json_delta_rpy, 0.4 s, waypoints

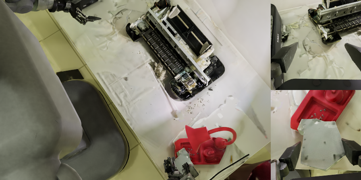R 286 -355 73, 42 15 -90, 21 -97 -6, 75. L 298 337 185, 79 -21 -58, -26 -96 -2, 88. Camera 168 -204 1103, 10 19 -98, 87 -49 0

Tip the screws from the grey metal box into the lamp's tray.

{"right": {"position": {"x": -15.0, "y": 49.6, "z": 1.5}, "rotation": {"roll": 1.3, "pitch": -13.8, "yaw": -0.6}, "grip": 0.37}}
